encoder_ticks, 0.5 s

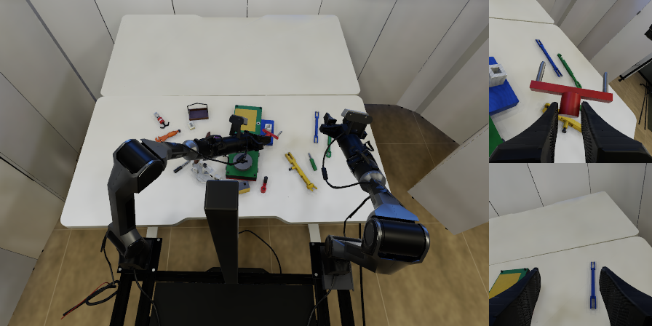R joints -7 73 -35 -39 -17 47, 382 -304 264, 95 9 -31, 2 -97 -22, 56. L joints -41 112 -62 42 -30 -66, 359 -85 167, 45 -82 -36, -59 -57 57, 20. Camera -198 -17 968, 50 0 -87, 3 -100 2
1970,2879,1644,1606,1857,2585,56,1583,3320,1344,2521,1707,1302,20

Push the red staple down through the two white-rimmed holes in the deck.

2098,2911,1346,2139,2354,2366,27,1679,3341,1242,2619,1531,1151,6
